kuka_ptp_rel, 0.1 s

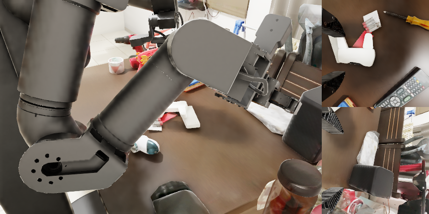R joints 22 -12 -30 -153 1 72 45, 374 -329 273, 78 23 -58, 26 -96 -3, 105. L joints -62 34 -80 -99 -53 -65 -66, 345 72 132, 8 -7 -99, 65 76 0, 74. Camera -109 -639 598, 41 71 -56, 86 -50 -1

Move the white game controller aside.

L: PTP_REL {A1 0.15, A2 -0.06, A3 -0.04, A4 0.06, A5 -0.33, A6 -0.07, A7 0.30}
L: GRIP(74.4)
